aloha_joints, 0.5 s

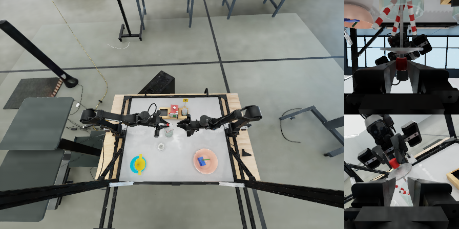R joints 0 88 31 52 2 -150, 12 -23 196, 5 99 -11, 87 -10 -49, 19. L joints 3 76 38 17 4 1, 6 51 206, -3 -94 -34, 100 -3 -1, 18. Camera -295 0 1026, 42 2 -91, 0 -100 -3
[0.061, 1.318, 0.659, 0.295, 0.078, 0.022, 0.23, 0.001, 1.528, 0.535, 0.902, 0.041, -2.620, 0.24]

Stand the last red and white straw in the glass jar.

[0.061, 1.318, 0.659, 0.295, 0.078, 0.022, 0.00, 0.054, 1.153, 0.489, 0.496, 0.001, -2.230, 0.26]
